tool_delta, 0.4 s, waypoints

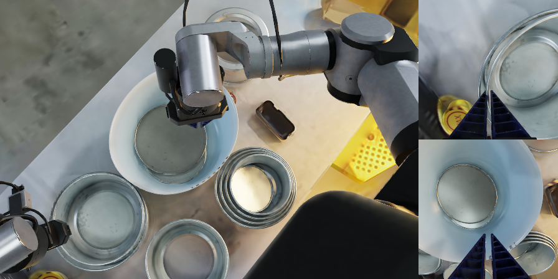R -24 915 252, -5 100 -1, 98 5 21, 10. L -351 1004 8, 1 99 15, 92 -7 38, 8. Camera 1087, 0 97 23, 100 0 0

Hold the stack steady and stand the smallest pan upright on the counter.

R500500500500500500499 L504514458499500500499
